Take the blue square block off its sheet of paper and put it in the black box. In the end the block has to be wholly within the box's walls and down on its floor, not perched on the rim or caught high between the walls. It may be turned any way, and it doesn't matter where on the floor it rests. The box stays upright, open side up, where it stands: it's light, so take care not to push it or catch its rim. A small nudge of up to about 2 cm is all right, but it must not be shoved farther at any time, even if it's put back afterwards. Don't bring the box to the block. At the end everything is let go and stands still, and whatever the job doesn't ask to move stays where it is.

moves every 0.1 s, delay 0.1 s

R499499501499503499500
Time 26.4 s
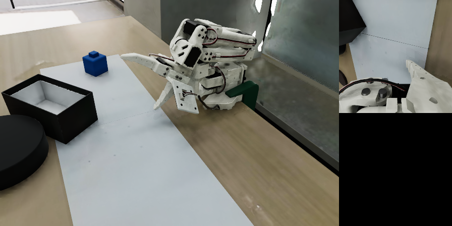C535 R489572364451582471574556536114

R497497502499504500500
R494496506497510499494
R491493508495516499494
R488491511494522497490
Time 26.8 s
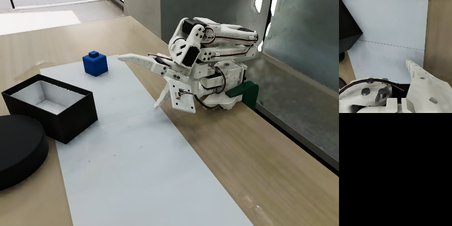C535 R488572367452585477582553524109

R486489513493526496493
R484489517492530495487
R482489519491533496491
R481489521489536495486
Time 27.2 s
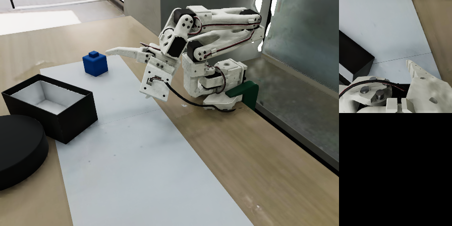C535 R482569374453588489587544480095

R480489523489538495490
R478490524488539496486
R478491526488540496491
R477492526488540497488
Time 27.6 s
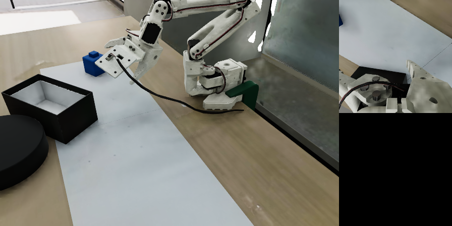C535 R475566384459591501562529427080

R476492527488539498492
R477494527489538498490
R478495526489536498494
R479497525490534498495
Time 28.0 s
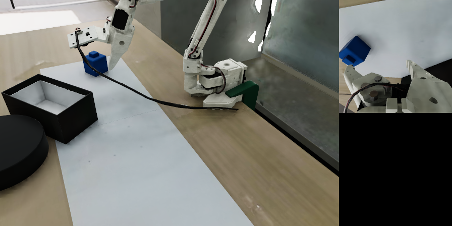C535 R465564395464593508511513401068

R480498524490532498500
R481499522492529499500
R482499521493527500500
R485500519494523499500
